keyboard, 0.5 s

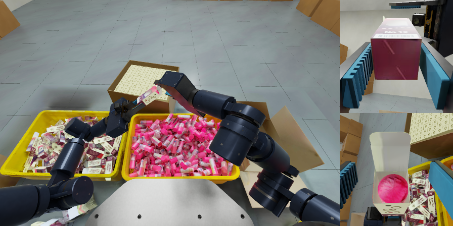R -24 357 391, -59 40 70, 59 81 3, 57. L -110 420 379, 82 -55 16, 14 -8 -99, 34. Base. Camera 989, 0 79 61, 100 0 0

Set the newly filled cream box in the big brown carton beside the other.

R> a11 f7 s3 k4 q6 L> x6
